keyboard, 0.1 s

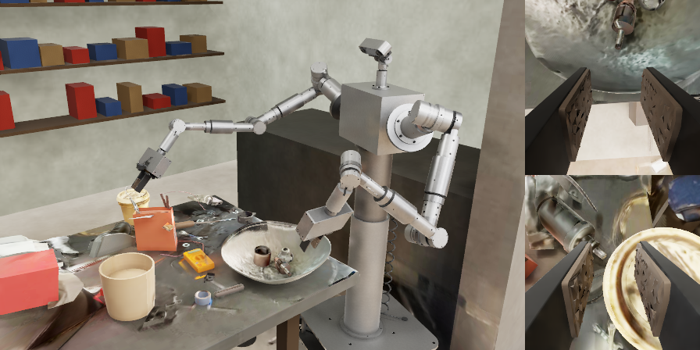R -497 720 1825, -54 74 -39, -58 0 81, 27. L 140 707 1326, -30 86 41, 82 1 57, 32. Camera 884, 0 34 94, 100 0 0

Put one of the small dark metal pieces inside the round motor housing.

R> r6 x1
